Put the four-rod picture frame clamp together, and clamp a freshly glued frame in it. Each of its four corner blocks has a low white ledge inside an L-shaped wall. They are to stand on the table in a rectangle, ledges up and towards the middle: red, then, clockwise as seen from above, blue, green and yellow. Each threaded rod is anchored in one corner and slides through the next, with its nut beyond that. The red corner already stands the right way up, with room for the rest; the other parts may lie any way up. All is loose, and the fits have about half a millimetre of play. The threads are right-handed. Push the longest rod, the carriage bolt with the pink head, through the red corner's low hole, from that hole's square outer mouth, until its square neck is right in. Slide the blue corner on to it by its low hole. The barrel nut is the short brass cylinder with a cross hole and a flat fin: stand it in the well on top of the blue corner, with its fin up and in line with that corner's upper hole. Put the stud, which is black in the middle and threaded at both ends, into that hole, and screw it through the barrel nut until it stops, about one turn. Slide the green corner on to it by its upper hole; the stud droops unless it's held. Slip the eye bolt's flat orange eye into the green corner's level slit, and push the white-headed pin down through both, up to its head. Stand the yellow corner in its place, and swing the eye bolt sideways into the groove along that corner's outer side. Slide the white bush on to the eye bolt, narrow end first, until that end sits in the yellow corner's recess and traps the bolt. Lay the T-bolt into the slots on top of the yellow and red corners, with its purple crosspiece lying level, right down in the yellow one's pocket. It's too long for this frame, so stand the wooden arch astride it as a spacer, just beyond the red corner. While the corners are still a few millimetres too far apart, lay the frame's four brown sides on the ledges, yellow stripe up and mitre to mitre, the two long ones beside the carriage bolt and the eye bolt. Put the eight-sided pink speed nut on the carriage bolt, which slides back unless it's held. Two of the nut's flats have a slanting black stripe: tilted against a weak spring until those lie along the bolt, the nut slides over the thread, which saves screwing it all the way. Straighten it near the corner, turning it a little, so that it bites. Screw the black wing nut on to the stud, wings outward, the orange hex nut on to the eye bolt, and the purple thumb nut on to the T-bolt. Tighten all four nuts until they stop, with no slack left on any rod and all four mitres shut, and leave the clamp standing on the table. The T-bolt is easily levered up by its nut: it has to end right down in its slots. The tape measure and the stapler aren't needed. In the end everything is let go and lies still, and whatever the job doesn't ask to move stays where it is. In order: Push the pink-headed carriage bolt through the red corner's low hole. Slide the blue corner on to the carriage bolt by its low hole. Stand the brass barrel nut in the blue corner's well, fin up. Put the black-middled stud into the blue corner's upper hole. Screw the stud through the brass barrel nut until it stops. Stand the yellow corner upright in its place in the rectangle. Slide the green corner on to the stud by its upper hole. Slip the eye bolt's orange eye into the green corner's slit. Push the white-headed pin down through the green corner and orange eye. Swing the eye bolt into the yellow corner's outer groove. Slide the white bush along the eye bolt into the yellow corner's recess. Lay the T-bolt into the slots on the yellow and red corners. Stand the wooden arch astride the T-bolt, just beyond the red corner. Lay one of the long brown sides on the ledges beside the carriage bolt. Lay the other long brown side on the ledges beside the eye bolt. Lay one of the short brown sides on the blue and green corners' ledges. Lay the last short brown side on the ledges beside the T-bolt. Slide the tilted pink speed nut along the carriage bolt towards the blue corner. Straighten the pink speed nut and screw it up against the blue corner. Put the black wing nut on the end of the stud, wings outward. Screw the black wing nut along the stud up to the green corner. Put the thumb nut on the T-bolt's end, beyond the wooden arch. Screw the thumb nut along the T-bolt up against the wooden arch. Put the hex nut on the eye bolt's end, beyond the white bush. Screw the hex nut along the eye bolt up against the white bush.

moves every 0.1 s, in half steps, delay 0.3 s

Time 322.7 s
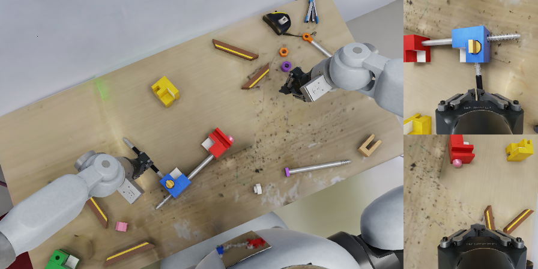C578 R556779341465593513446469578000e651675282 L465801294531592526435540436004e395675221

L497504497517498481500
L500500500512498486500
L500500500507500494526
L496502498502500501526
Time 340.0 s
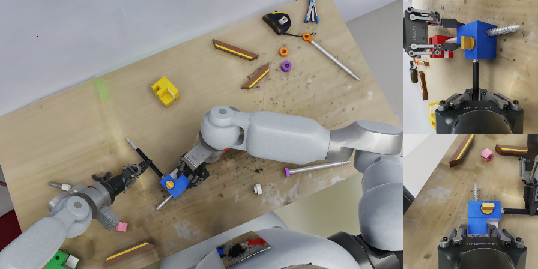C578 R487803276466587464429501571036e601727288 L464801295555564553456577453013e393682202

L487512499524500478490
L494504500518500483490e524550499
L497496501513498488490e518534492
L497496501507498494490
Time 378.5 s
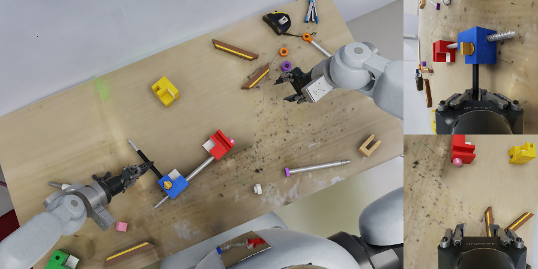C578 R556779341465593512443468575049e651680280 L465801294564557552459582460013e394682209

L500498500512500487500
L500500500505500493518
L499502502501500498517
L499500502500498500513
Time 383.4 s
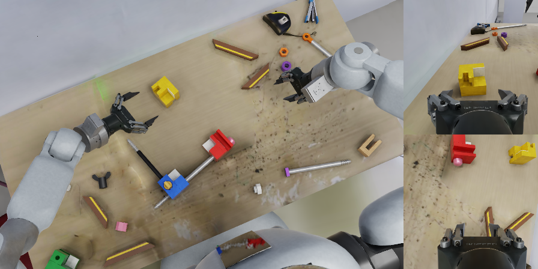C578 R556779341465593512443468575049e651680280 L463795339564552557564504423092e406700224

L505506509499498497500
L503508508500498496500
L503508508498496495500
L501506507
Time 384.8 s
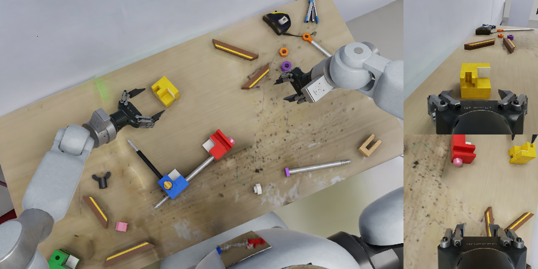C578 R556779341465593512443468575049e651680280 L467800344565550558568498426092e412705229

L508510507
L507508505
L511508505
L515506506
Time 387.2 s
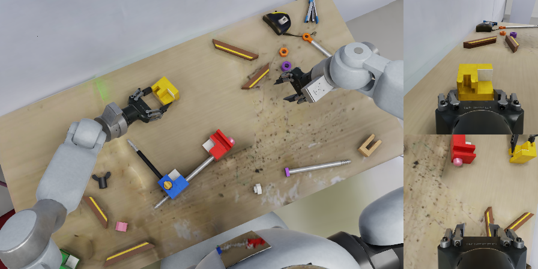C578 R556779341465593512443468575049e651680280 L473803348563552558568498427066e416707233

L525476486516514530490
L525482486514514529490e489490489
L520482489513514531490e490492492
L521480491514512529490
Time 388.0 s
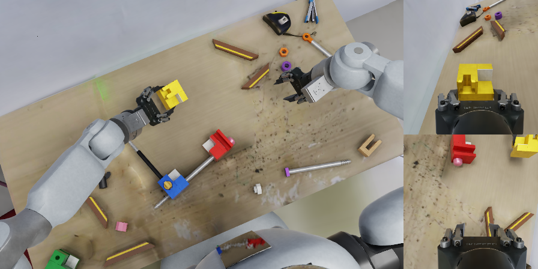C578 R556779341465593512443468575049e651680280 L477793344548565559551534421066e406698228

L523482492509516530490
L526484489509518530490e503490519
L521484491509518532490e506490522
L522486489505518530490
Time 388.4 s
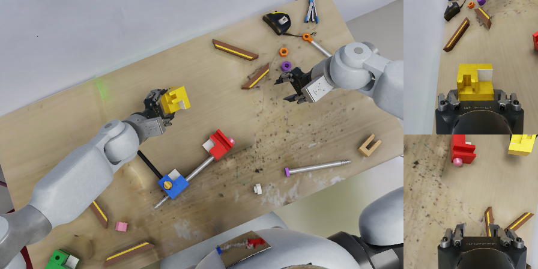C578 R556779341465593512443468575049e651680280 L479792340535573558529550419066e405693232

L521484491505518530490
L519486491504518532490
L517488490502520531490
L520486489502520531490
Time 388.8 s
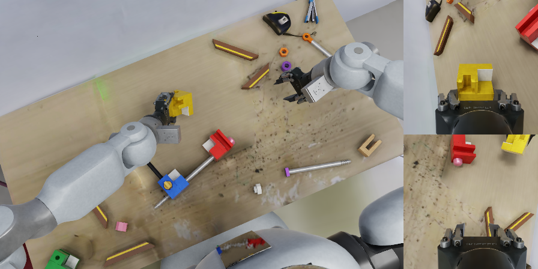C578 R556779341465593512443468575049e651680280 L482791337524578557506557418066e407690237

L517488490502520531490
L524490488500522530490e529482546
L519490491500520532490e525532512
L514488493498518532490
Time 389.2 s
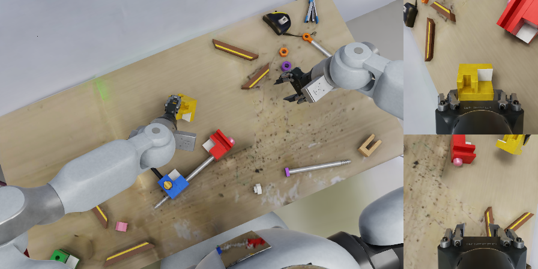C578 R556779341465593512443468575049e651680280 L484790334512583555481556419066e410686246

L513488495498516527490
L510488508495518528490
L504494512492518529490
L500500522492516531490
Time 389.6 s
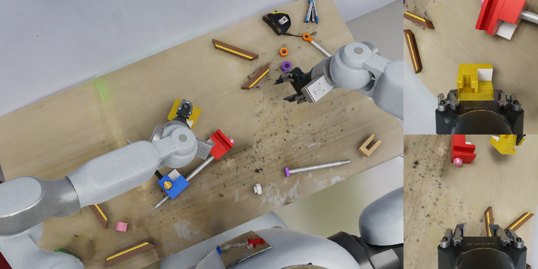C578 R556779341465593512443468575049e651680280 L487790331499586552457546423066e416688252

L500508522489514532490e558506543
L504506523490514530490e554522531
L502508516490508524490
L502504516492508519490
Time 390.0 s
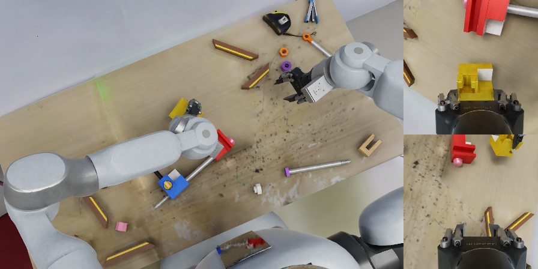C578 R556779341465593512443468575049e651680280 L488791331486588545439528426066e426684262

L500502515496506516490e530514510
L500500511497504514490e528522505
L508504506495506513490
L510500508497506514490
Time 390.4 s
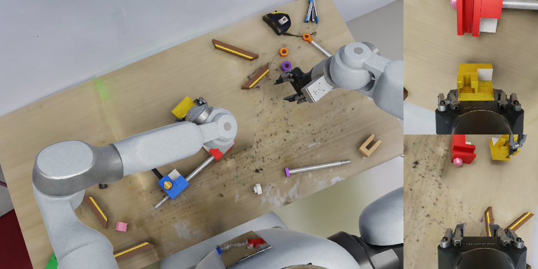C578 R556779341465593512443468575049e651680280 L489793333475588540430511430066e436686268

L503498508498504510490
L498496510e507510499
L494496508e498510495
L498496504
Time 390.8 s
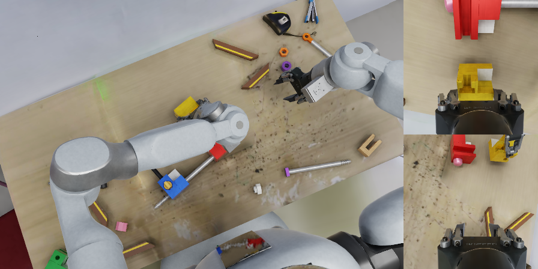C578 R556779341465593512443468575049e651680280 L491794333469587537427503432066e442689270

L498496506
L498496506
L500494506
L500494506
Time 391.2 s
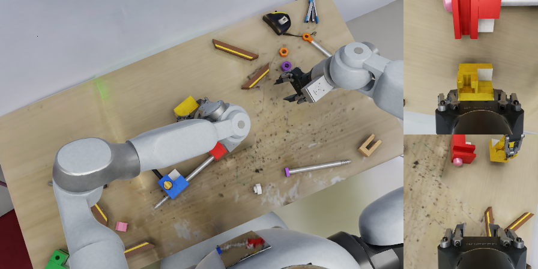C578 R556779341465593512443468575049e651680280 L490794334467587537426501433066e443690270

L500494506
L500496506
L500496506
L498496504
L500496504
L500496504
L498510506
L496520505
L497524503
L498516504
L500512504e501524487
L500510504e502526486
L498512499
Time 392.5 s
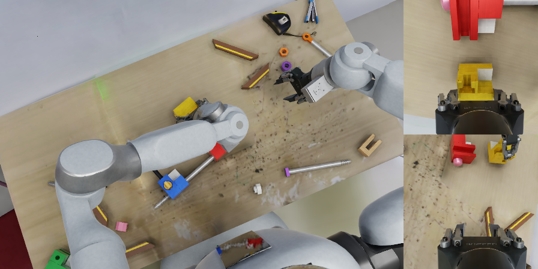C578 R556779341465593512443468575049e651680280 L490798334467587537426501432066e444692269

L496506505
L498504506
L500506504
L502508505
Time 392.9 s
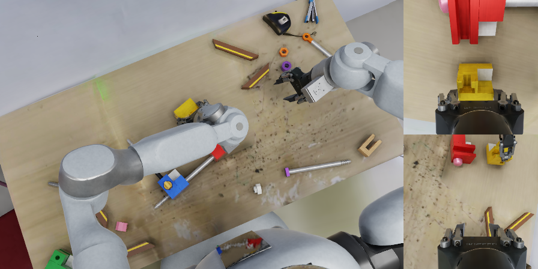C578 R556779341465593512443468575049e651680280 L490801334467587537426501433066e444696267

L502506505e504520491
L502502505e502518490
hold
hold
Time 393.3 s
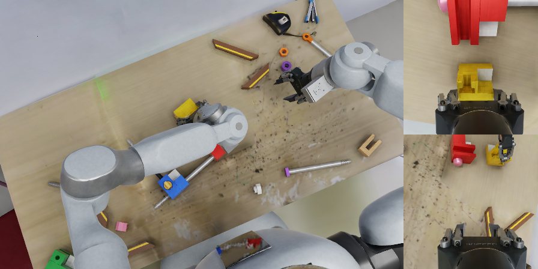C578 R556779341465593512443468575049e651680280 L490802334467587537426501433066e444697267

hold
hold
L498500499500500500514
L498500499500500500514
L500500500500500500512
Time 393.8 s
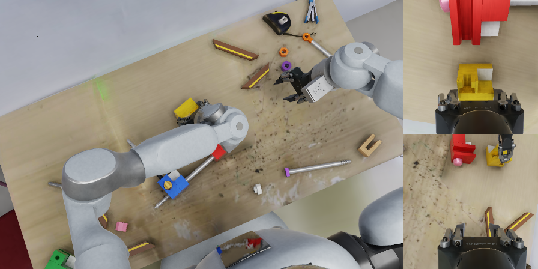C578 R556779341465593512443468575049e651680280 L490802335467587538426501433066e445699266

hold
hold
hold
hold
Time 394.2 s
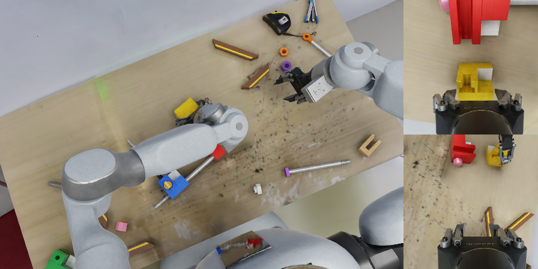C578 R556779341465593512443468575049e651680280 L490802335467587538426501433079e445699266

L515478491
L529456482
L524440458499500497513
L505436435498498495513
L477462434496496494509
L469488440494498493500
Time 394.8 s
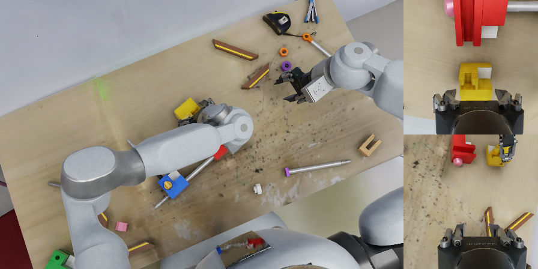C578 R556779341465593512443468575049e651680280 L492798333466586537426501432079e445697267

L455500441494496493500
L473498461498498495500
L473498461497498497500
L462498450496496494500
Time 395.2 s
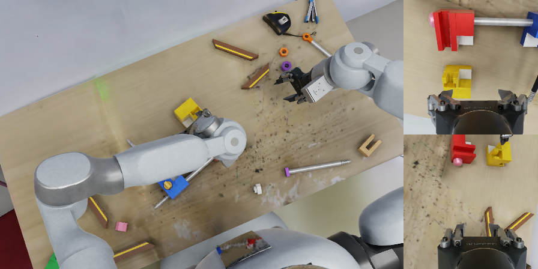C578 R556779341465593512443468575049e651680280 L487790320469589534429502430092e433693263

L450500443494494493500
L475500462495498496500
L477498462497498497500
L462500450496496494500
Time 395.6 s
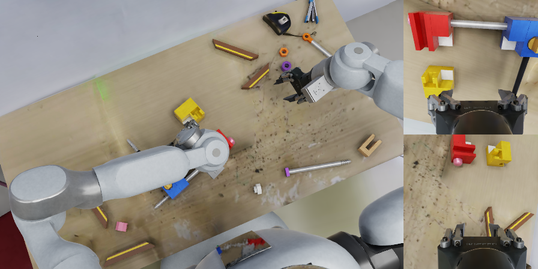C578 R556779341465593512443468575049e651680280 L479790311471591531431502428092e423692256

L451502441494494493500
L473500461495496496500
L475500462497498497500
L462500450496496494500
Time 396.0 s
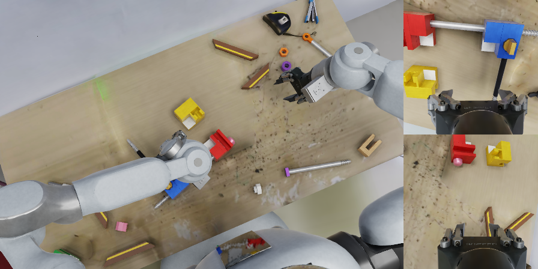C578 R556779341465593512443468575049e651680280 L472790303473592528433503426092e415690249

L451502439494494493500
L474500459495498496500
L475500460495498496500
L462500450496496494500
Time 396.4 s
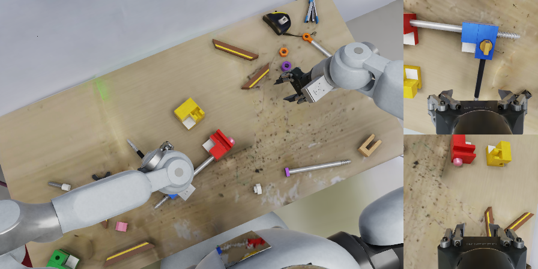C578 R556779341465593512443468575049e651680280 L463790293476594524436503423092e407688239

L451500441494494493500
L474500459495496496500
L473500461497496497500
L462500450496496494500
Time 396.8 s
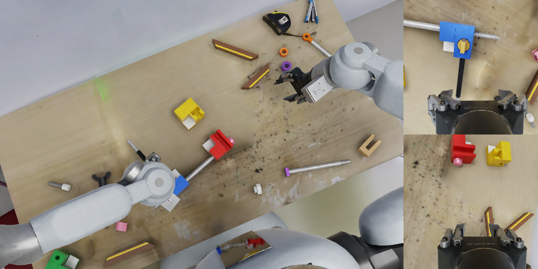C578 R556779341465593512443468575049e651680280 L457790286478595522438504422092e400685229

L451502439493494495500
L473500461495498496500
L474502459495498496500
L462500450496494494500
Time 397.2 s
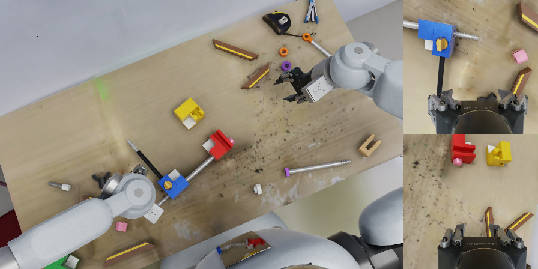C578 R556779341465593512443468575049e651680280 L449790277481596518440503420092e395681218

L451500441494494493500e486476414
L471500460495496496500e493488443
L471500464497496497500
L463500453496496494500
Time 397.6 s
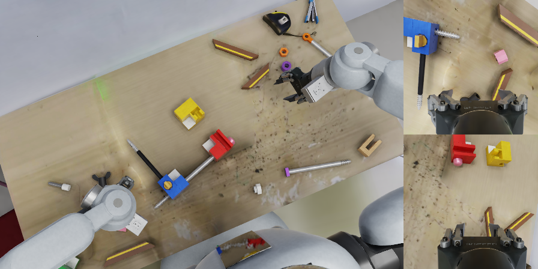C578 R556779341465593512443468575049e651680280 L440790267484598515443503418092e391675204

L451500441493492495500
L471500460497496497500
L470500462497496497500
L462502450496496494500
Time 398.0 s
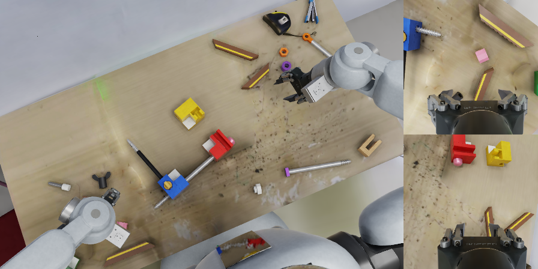C578 R556779341465593512443468575049e651680280 L433790260487598512445503416092e390671192

L450502443494494493500
L467502460495494496500
L466500462496494498500
L461500452496496494500
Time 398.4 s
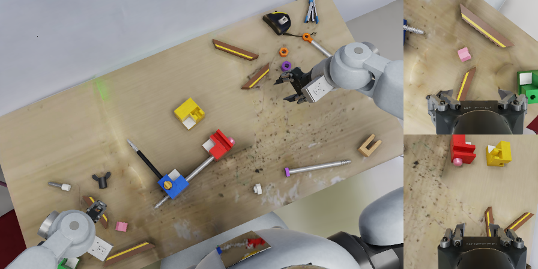C578 R556779341465593512443468575049e651680280 L424790249491599509448503415092e391665179

L448500442496494494500
L464500461496494498500
L467502460494494498500
L464500455496496494500
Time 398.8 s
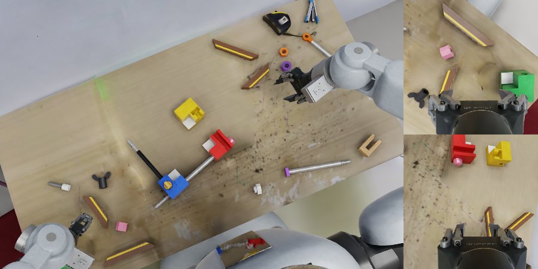C578 R556779341465593512443468575049e651680280 L417790240494600506451502413092e393660170

L456500454497494497500
L468500463497494497500
L482500475
L485500479
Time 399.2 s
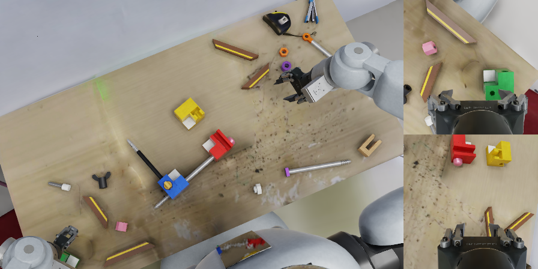C578 R556779341465593512443468575049e651680280 L409790232497600503453501412092e396655162

L488500478497498497500
L486502475
L485500483
L491500485
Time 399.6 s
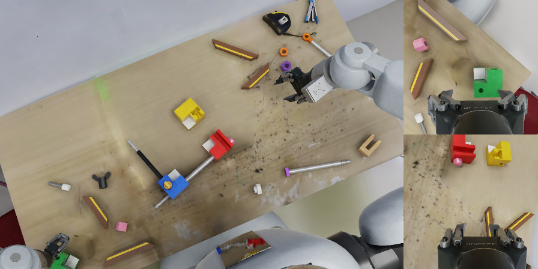C578 R556779341465593512443468575049e651680280 L405789227498600502455501411092e398653158

L493500486498498499500
L495500487e499490502
L492500488e499490502
L494500489498498499500
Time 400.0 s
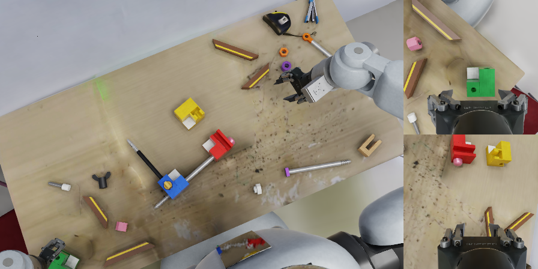C578 R556779341465593512443468575049e651680280 L403789224499600501456501410092e399652156

L494500489
L496500494
L497500497
hold
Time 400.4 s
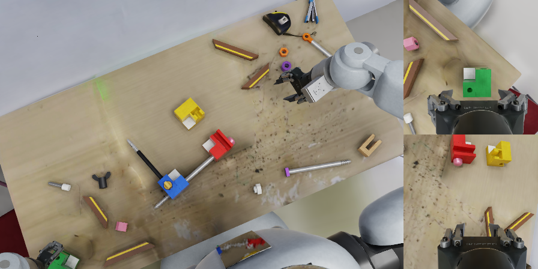C578 R556779341465593512443468575049e651680280 L402790222500600500456500410092e399650156

hold
L500520496
L499538493
L499532491
L498526495
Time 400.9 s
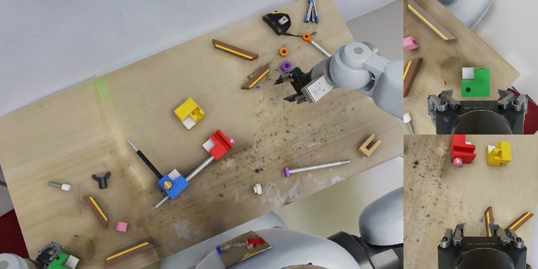C578 R556779341465593512443468575049e651680280 L401790222500600500456500410092e399650156

L499528497
L502526496
L500516496
L501514498
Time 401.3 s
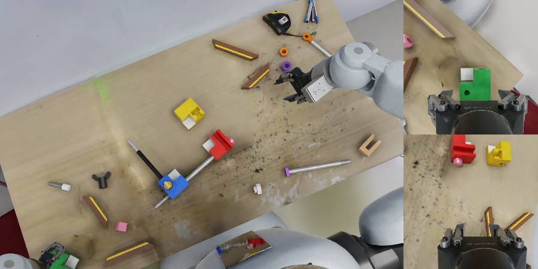C578 R556779341465593512443468575049e651680280 L401796221500600500457500410092e397653160

L501514498
L503514499
L501512498
L503512499
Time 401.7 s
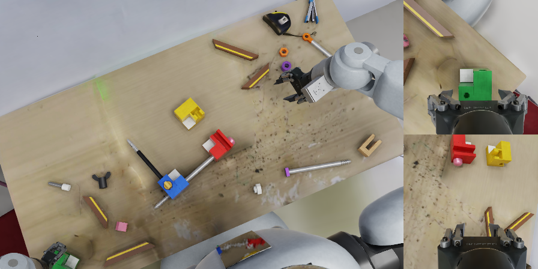C578 R556779341465593512443468575049e651680280 L401800221500600500457500410092e396655162

L501512498
L503512499
L501508498
L501504498500498500460
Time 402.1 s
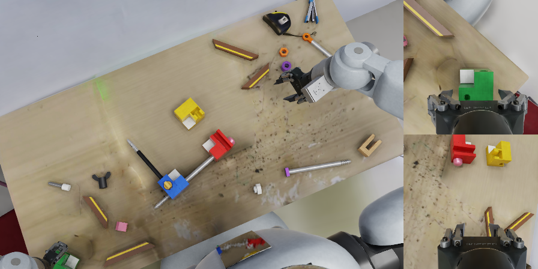C578 R556779341465593512443468575049e651680280 L401802222500600500457500410092e395656163

L501502498500498500460
L503502497498500499460
L503502497498500499460
L503502497500500500460
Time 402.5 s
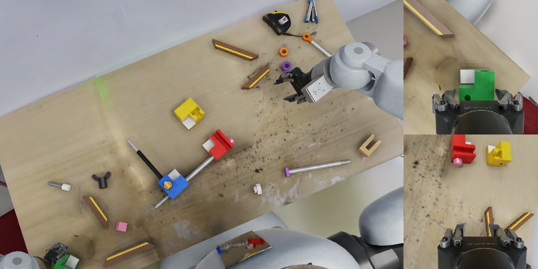C578 R556779341465593512443468575049e651680280 L401803222500600500457500410073e395657164

L503502497500500500460
hold
hold
hold
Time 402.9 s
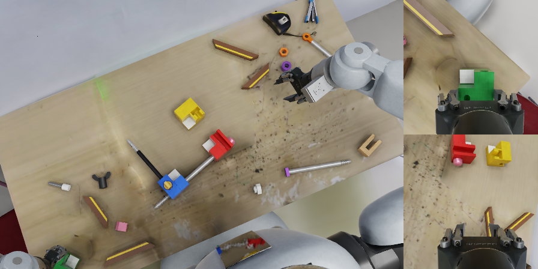C578 R556779341465593512443468575049e651680280 L401803222499600500457500410066e395656164

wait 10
R474502485494508504489 L506476502
R448504468490518509489 L508448506
R452502470493512508492 L505454513
R455504468491512507500 L505452513503504499490
R444508462488518508500 L503440503501506498490
R436508456487518510500 L497432507502506501490
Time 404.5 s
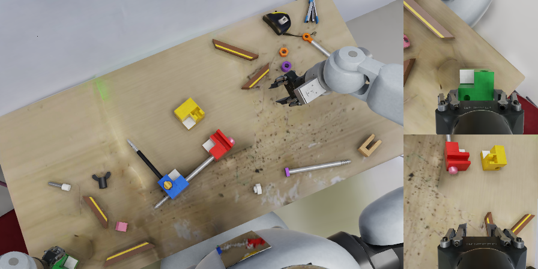C578 R551779338463592512450469581039e650683280 L402797222499600499457499410066e396654161

R436508456487518510500 L510456534502506501490
R435508458487520510500 L521480560503506499490
R435506458489518511500e475560483 L525490571503508499490
R439506460489518511500e474560479 L519492569500506500490
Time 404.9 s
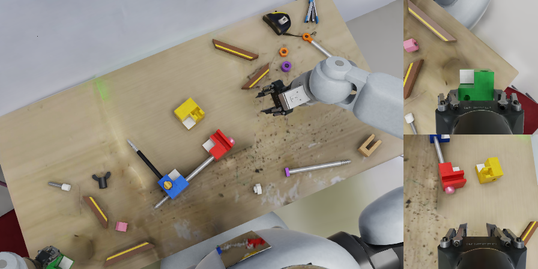C578 R540781331459591509463474589038e647690280 L402787223500600499454499411066e399650156

R441508460487520510500 L521496571500504500490
R442506463487520510500 L519498575502506501490
R438504462487518510500 L521498571
R436506461488516514500 L521498571502504501490
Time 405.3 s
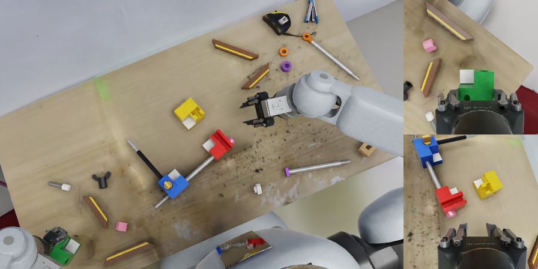C578 R528782323455589508478480595038e642701277 L407785236500600499450499413066e395656163

R459502474493510506500e401646362 L510498543
R463504474493514501500e346680307 L509496542502502501490e496528526
R472500480490518504500e367634340 L506498528e497524518
R465508464484524508500e380588366 L518498551503504499490
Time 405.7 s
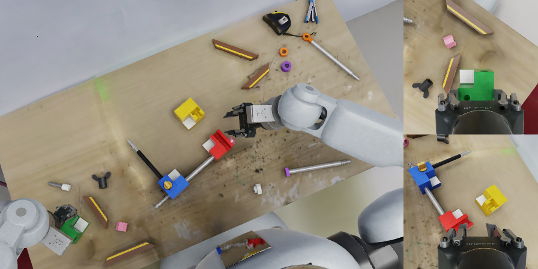C578 R516784317449586507490485598038e634713270 L411785249500600500447500415066e392663174

R448508464485524511500 L518500557
R437508455487522512500 L525496577503506499490
R461504473491512507500e433520438 L508496544
R461504469491512507500 L509496542
